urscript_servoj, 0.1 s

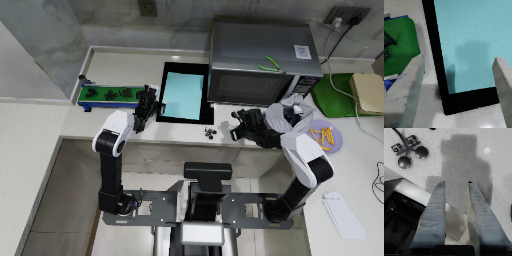R joints 26 104 -47 -5 1 -2, 343 -150 120, 56 29 -78, 47 -88 1, 23. L joints -14 120 -54 -32 -3 -1, 470 212 133, 81 -23 -54, -29 -96 -1, 65. Camera -105 49 970, 46 0 -89, 3 -100 2
servoj([0.4596, 1.8189, -0.8249, -0.0912, 0.0133, -0.0277]) # right
rq_move(196) # right
servoj([-0.2516, 2.0864, -0.9370, -0.5612, -0.0602, -0.0227]) # left
rq_move(92) # left

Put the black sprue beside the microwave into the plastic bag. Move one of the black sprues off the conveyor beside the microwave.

servoj([0.5443, 1.8744, -0.8268, -0.1684, 0.0099, -0.0113]) # right
rq_move(193) # right
servoj([-0.1858, 2.1040, -0.9604, -0.5625, -0.0594, -0.0291]) # left
rq_move(91) # left
